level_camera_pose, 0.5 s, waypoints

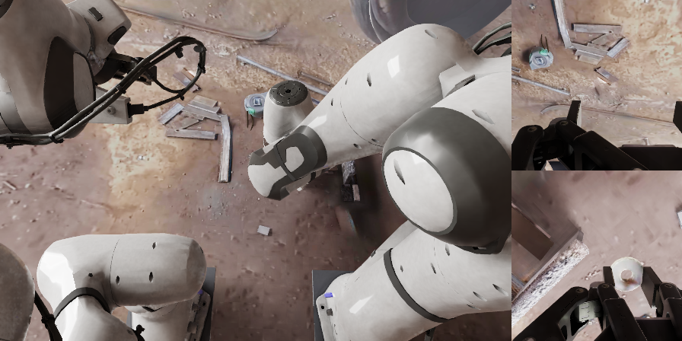R 49 849 416, 0 100 0, -69 0 -73, 34. L -257 526 465, 3 88 47, -100 0 6, 89. Camera 969, -2 89 46, 100 2 0
R512712354500600500431500427034 L436631366503588547400500506089

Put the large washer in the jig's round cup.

R546711398500600500432500426000
